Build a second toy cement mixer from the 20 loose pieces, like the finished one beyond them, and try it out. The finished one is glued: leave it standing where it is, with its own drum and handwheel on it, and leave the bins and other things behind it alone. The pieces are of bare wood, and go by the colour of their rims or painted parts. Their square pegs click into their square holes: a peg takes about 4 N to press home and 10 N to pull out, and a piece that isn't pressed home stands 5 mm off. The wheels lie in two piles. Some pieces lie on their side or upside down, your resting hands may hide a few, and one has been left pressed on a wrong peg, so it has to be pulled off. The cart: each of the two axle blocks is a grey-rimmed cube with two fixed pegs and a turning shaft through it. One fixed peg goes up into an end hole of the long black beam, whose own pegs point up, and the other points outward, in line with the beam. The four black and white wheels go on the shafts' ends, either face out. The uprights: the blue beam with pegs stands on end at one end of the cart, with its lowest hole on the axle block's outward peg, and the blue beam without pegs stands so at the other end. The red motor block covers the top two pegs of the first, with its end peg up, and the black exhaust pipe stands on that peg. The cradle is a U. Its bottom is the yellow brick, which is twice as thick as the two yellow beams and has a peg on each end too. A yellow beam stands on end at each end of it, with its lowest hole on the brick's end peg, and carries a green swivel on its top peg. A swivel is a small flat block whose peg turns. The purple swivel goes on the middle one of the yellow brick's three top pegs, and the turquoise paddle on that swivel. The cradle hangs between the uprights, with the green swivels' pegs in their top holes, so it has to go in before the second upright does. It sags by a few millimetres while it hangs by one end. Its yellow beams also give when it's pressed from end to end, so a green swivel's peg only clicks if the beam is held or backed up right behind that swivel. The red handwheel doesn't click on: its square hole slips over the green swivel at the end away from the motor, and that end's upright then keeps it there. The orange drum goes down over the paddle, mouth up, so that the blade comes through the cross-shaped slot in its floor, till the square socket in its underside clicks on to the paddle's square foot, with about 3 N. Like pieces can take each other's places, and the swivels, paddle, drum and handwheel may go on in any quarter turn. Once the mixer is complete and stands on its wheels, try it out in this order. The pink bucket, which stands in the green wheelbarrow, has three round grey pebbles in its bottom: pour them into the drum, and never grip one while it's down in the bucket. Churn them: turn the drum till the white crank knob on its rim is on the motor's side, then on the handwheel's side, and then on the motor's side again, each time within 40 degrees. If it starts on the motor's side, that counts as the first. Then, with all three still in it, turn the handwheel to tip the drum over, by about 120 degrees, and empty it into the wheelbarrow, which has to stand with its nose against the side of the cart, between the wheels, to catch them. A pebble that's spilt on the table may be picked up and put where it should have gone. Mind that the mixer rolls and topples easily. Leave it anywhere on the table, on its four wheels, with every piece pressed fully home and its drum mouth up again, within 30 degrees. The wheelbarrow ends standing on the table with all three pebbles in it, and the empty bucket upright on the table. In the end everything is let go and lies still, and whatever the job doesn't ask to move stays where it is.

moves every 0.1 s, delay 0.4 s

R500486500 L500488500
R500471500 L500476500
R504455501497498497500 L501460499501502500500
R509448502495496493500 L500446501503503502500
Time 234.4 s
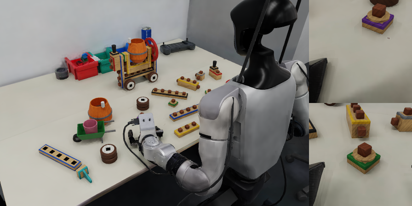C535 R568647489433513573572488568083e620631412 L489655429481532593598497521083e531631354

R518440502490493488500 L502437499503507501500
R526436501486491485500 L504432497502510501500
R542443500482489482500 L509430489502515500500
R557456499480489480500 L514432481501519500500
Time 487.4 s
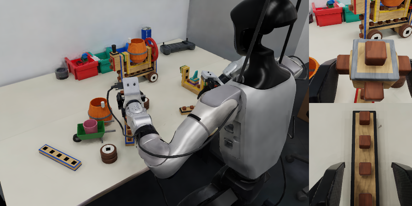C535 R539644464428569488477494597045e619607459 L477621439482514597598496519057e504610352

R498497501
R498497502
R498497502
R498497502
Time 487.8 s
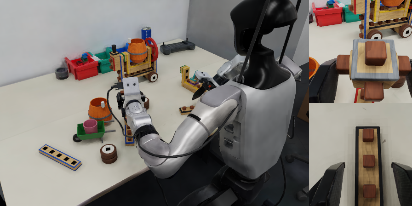C535 R537645463430570488478495597045e614609461 L477621439482514597598496519057e504610352

R498497501
R498497501
R498497501
R498497501
R498497501
R498497501
R498497501
R499498501
R499499501
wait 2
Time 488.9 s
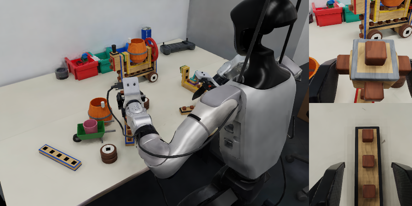C535 R537645463430570488478495597045e614609461 L477621439482514597598496519057e504610352

R493508500
R487517499501501501500
R483523499
R485523500
R488520500
R488517501
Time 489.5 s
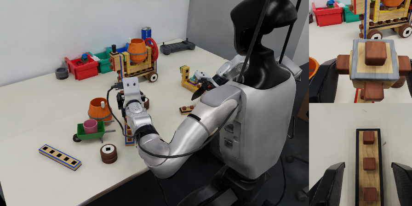C535 R536646463429569487478496597045e613610461 L477621439482514597598496519057e504610352

R492510501
R496505501
hold
hold
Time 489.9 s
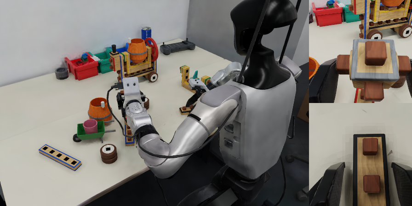C535 R530653462429569488479495598045e609615460 L477621439482514597598496519057e504610352

hold
R499500500501500500460
R500501500500500500460
R500501500500500500469
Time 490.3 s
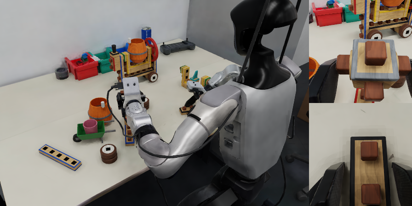C535 R529655462429569488479495598045e608616460 L477621439482514597598496519057e504610352

R500501500500500500470
R500501500500500500469
hold
hold
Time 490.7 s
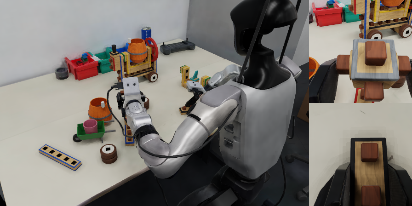C535 R529654462428569489479494598031e607616460 L477621439482514597598496519057e504610352

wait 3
R501491499 L511507504498508501490
R501481499 L522515508496515503490
R496470496501495499490 L536526512493525506490
R490463494502491501490 L545534514491531508490
R484461489504484499490 L552539515490535508490
R482461484504479498490 L554543515489536508490
R479460481505475497490 L555544514488536508490
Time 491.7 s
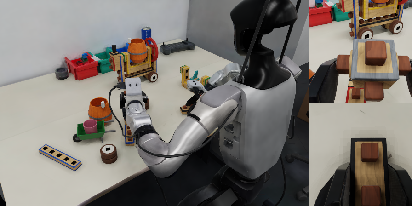C535 R529650462429570489478493597031e606613462 L483624441496516599600499504057e503611354

R479462481505474495490 L554545512488535509490
R480473484506475496490 L546539509489530508490
R481484486506477496490 L538533506490526507490
R485498490505481497490 L523514501493516504490
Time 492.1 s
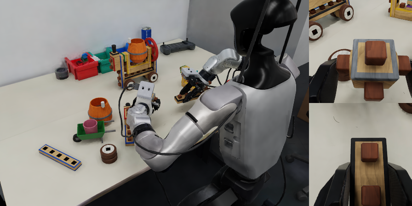C535 R522637459432571480460487591031e599606466 L498633447530525592594507467057e501614361

R485503492504484498490 L513498498496508502490
R492504497502491499490 L505494497498503500490
R495500500502496500490 L504494500
R498496502 L502496502
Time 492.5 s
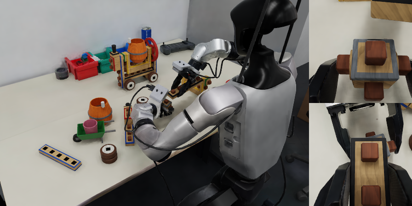C535 R513628451445576466432483571031e587596468 L512644452558539572575510434057e500617372

R498495501 L502496502
R498494500 L501497502
R498494500 L501498501
R498494500 L501498501
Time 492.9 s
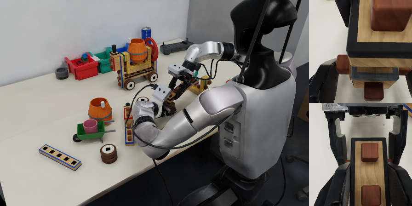C535 R512631450449578463427483566031e583596468 L513643451559541569573509432057e499616373

R498494500 L501498501
R498494500 L501498501
R498495500 L501498501
R498496500 L501499501
R499496500
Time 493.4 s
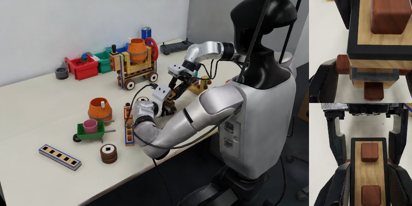C535 R512630450449578463427483566031e583595468 L513643451559541569573509432057e499616373

R499496500
R499496500
R499496500
R498496500
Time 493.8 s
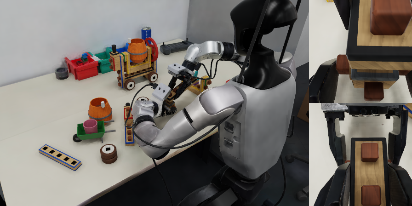C535 R512630450449578463426483566031e583595468 L513643451559540569573509432057e499616373

R499496500
R499497501
R499497501
R499497501
R499497501
R499497501
R499497501
R499497501
R499497501
R499497501 L500496498
R499497501 L500492496501500499490
R499497501 L499491496
R499497500 L498492497
R499498500 L498494497
L498494497
L499496498
L499497499
L499498499
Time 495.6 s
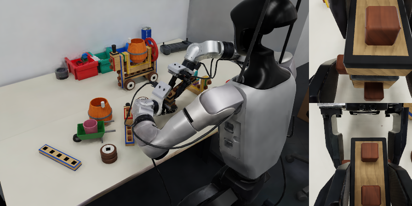C535 R511629450448577463426482565031e583595468 L514640450560539570573509432057e498615372

L499498499
L499498499
L498498500
L498498500
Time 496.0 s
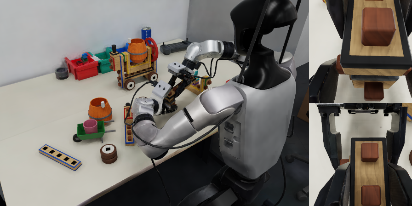C535 R511629450448577463426482565031e583595468 L514639450560540569573508432057e498615372

L498498500
L498498500
L498497500
L498497500
L498497500
L498497500
L499497500
L499497500
L500498500
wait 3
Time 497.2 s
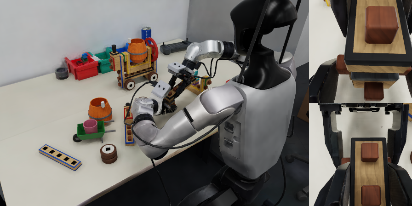C535 R511629450449578463426482565031e583595468 L513639450560539570573508432057e498615371

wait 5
R501501501 L500498500
R501503501500501499490 L500495501501500501490
R502505501 L500493501
R503506502499501498490 L501489503
R504507502499501497490 L501487503503501501490
R504508502499502496490 L501484505504501501490
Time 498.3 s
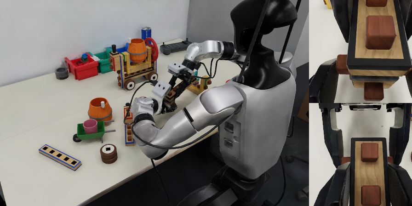C535 R512629450449577463426483565031e583595468 L513638450560540570573509432057e498614371

R504508503500502496490 L501485505505501500490
R504506502500502497490 L501487504504501500490
R504506502500502497490 L501488504505501500490
R504506502500502497490 L501488504505501500490
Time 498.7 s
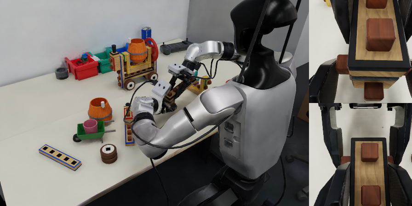C535 R511630449449577462426482565031e583595468 L513638449559541569573508432057e498614371

R504506502499502497490 L501488504505501500490
R504506502499502497490 L501488504505501500490
R504506502499502497490 L501488504505501500490
R504507502500502497490 L501489504504501500490
R505507502500502497490 L502490504504501500490
R505508502500502496490 L502491504503501500490
R505508502499501496490 L502491504503501500490
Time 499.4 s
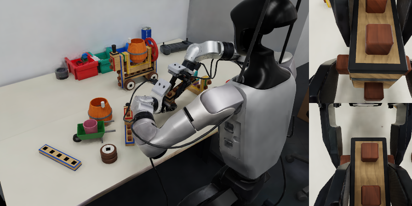C535 R511630450448577463426482565031e583595468 L513637449559541569573509432057e498613371

R505509502499502496490 L502492504503500499490
R505509501499501496490 L502492503503500499490
R505509501499502496490 L503492503503501499490
R505509501499502496490 L503492503503501499490
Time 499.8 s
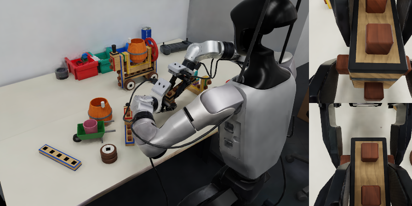C535 R511629450448577463426481565031e583595468 L513637449559541569573509432057e497613371

R503504500500501498490 L502498501501500499490
R501499499500500499490 L502504499499500499490
L502503499
L502503499
L502503499
L502503499
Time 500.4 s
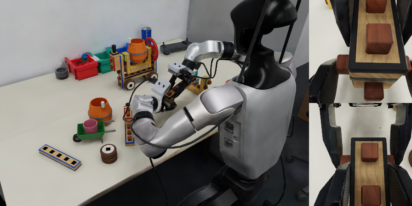C535 R511629450448577463426481565031e583595468 L513637449559541570573509432057e497613371

L502503499
L502503499
L502503499
L502503499
L501503499
L501502499
L501502499
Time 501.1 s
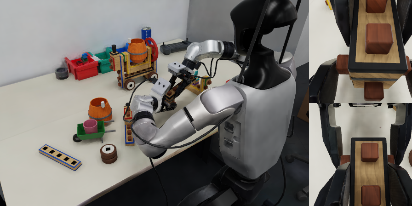C535 R511629450448577463426481565031e583595468 L513636449559540570573509432057e497613371

L501502499
L500502499
L500502500
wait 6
L500501499499500500516
L500501499499500500516
L500501499499500500514
R498498499 L499504498
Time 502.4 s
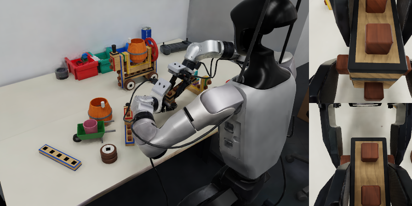C535 R512629450449577463426482565031e583595468 L513637449560540570573509432057e498613371

R498498499 L499504498
R498498499 L499504498
R499498499 L499503499
R499498499 L499502499
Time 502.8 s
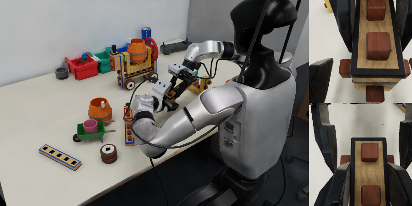C535 R512630450449578463427483566031e583595468 L514636450560539570572510432072e497613371

R499498499 L499502499
R499498500 L499502499
R499498500
R499498499
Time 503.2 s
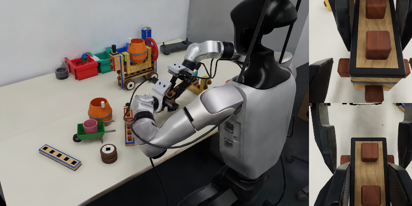C535 R512630450449578463427483566031e583595468 L514636450560540569573509432072e497613371

R499498500
R499498499
R499498499
R499498499
R499498499
R499498499
R499498499
R499498499
R499498499
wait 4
R504493504 L493495492
R509486507 L485491483
R516478510496501500490 L485484480508501506500
R520475509491502500490 L490478483516503511500
R524475506483504499490 L500478489524505519496
R525476502478504499490 L504480495528505525500
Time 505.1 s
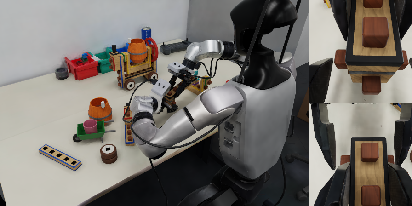C535 R512628451449578464427482565031e584594468 L511637446559543569573508432072e498612368

R526477500474505499490 L509481498530506528494
R525476502473505499490 L509482498530507529500
R519476500473506499490 L510482497530507529494
R514477499473506499490 L511483497530507528500
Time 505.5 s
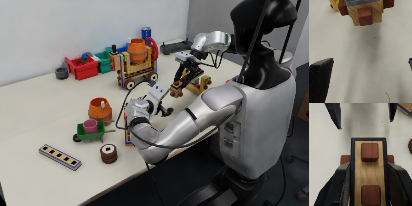C535 R520620454448572455429493570031e591591469 L509632441555538575567535434069e499610362

R505478496473506499490 L511484496530506528495
R499479496473506499490 L511484496530506528500
R489481493472507499490 L510486495530506528495
R484482491472506498490 L510486495529506528500e513521502
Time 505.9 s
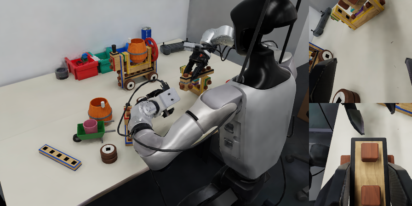C535 R527614455446559440433513573031e596592470 L511628440549530582547570446063e501611358

R476483490472507498490 L510487495529506528495
R472484490473507498490 L508488495528505528500
R470484488475507498490 L509489494528506528494
R470485487477506498490 L510489494527506528500
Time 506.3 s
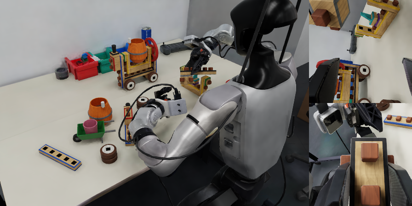C535 R524607452442537427439539569031e594594469 L516622438548514586511597478057e505616357

R474490484485504499490 L510490494527506528495
R478495481491502500490 L510489494528505528500
R486498486497502500490 L510490495525505525500
R492500490 L509491496523504523500
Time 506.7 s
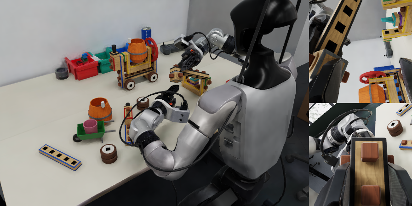C535 R515604448438519424444558560031e586598468 L518619437551502586483598507052e509622359

R498500496 L513493505515503515500
R500499496 L517494513510502508500
R501499498 L515495512504502502500e498501506
L509498506e497498500
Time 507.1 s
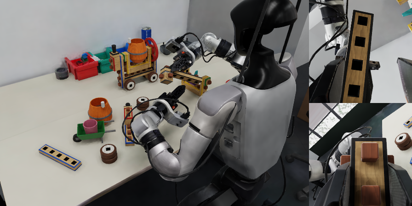C535 R508603443436512425447563556031e581600466 L521616435557493582456581537049e512626361

L505498501
L505497500502501498500
L504497499
L504498499
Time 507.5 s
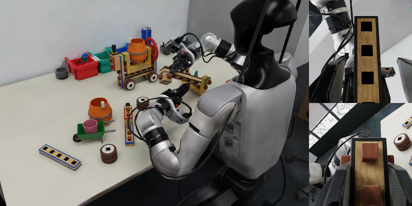C535 R508603442435513425447563556031e580601466 L524614438559492581447571546049e513628363

L504498499
L504498499
L504498499
L504498499
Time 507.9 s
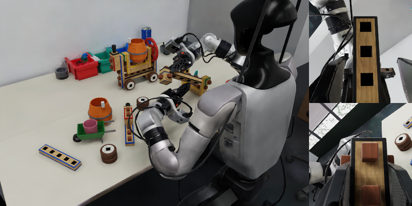C535 R508602442435512425447564556031e581601466 L524614439559492581447571546049e512627363

L504498499
L504498499
L503498499
L502498500
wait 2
L506496509501501499500
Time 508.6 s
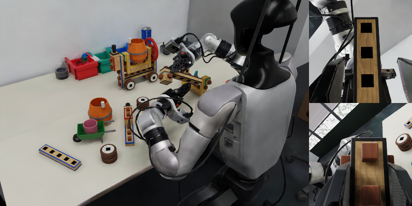C535 R508602442435512425447564555031e581601466 L525614438559491580447571546049e512627363

L511492519503501498500
L513493522
L512497519
L510500515e496499509
L510499514e495498508
